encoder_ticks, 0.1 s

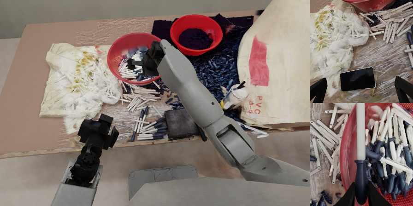R joints -25 -3 30 83 62 -28 83, 620 58 201, 20 31 -93, 98 1 21, 17. L joints -40 26 -2 -137 -9 47 3, 358 252 238, 77 0 -63, -33 -85 -41, 89. Torso joints -300. Base. Head -6 66. Camera 165 55 841, 41 -4 -91, -10 -100 0
1763,2010,2391,2990,2754,1729,2989,17,1598,2342,2020,491,1947,2579,2086,89,-300,0,0,2048,1982,2798

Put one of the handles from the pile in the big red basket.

1732,2010,2380,2953,2744,1751,2975,3,1598,2342,2020,491,1947,2579,2086,89,-300,0,0,2048,1982,2798
